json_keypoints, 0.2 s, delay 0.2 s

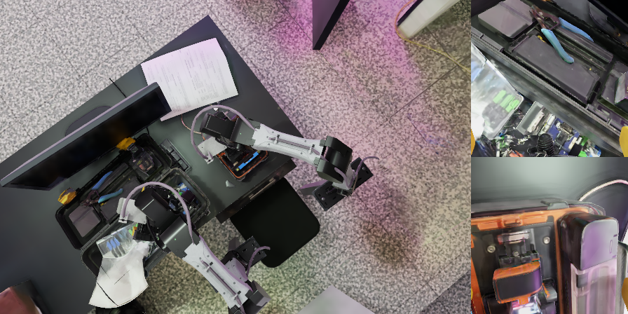R 362 21 124, 25 16 -95, 97 1 25, 94. L 305 335 259, 47 43 -77, 67 -74 -1, 93. Camera 168 108 1429, 9 -7 -99, -59 -81 0
{"right": {"points": [332.1, 1.2, 238.8, 306.9, 20.2, 109.7, 417.2, 21.1, 138.7]}, "left": {"points": [248.8, 283.4, 352.2, 342.8, 292.8, 259.0, 266.9, 376.7, 259.6]}}

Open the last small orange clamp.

{"right": {"points": [341.3, 1.4, 231.0, 315.6, 20.7, 102.1, 425.9, 22.5, 130.8]}, "left": {"points": [249.0, 283.2, 352.3, 343.3, 292.2, 259.3, 266.9, 376.8, 259.8]}}
